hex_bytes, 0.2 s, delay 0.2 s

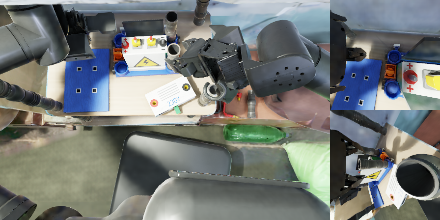R 35 573 254, -53 71 46, -67 -2 -74, 63. L -267 671 342, -3 97 26, 12 26 -96, 0. Camera 730, 0 99 16, 100 0 0

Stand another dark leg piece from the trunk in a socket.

7F78017F780080080066E800800800800800800FFF
